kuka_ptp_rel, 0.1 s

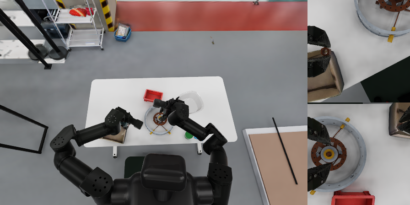R joints -47 -23 55 -105 30 70 86, 453 -34 121, 4 34 -94, 99 -14 -1, 45. L joints -70 57 -88 -122 -15 38 -77, 386 203 103, 0 0 -100, -88 47 0, 20. Camera 69 41 1227, 41 -2 -91, -2 -100 2

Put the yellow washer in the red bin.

R: GRIP(43.5)
L: PTP_REL {A1 0.03, A2 0.75, A3 -0.06, A4 0.04, A5 0.00, A6 -0.60, A7 0.07}
L: GRIP(0.0)
